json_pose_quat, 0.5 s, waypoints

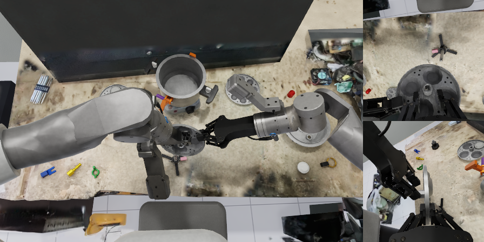R 336 -47 221, -5 90 -43, 90 -14 -41, 7. L 318 9 218, 8 -27 -96, 3 96 -26, 32. Camera 146 0 849, 34 0 -94, 0 -100 0
{"right": {"position": [0.336, -0.047, 0.221], "rotation": [0.463, -0.707, -0.465, -0.266], "gripper": 0.007}, "left": {"position": [0.318, 0.009, 0.218], "rotation": [0.042, 0.010, 0.990, -0.134], "gripper": 0.032}}

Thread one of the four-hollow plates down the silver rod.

{"right": {"gripper": 0.000}, "left": {"position": [0.318, 0.006, 0.209], "rotation": [0.040, 0.009, 0.990, -0.135], "gripper": 0.031}}
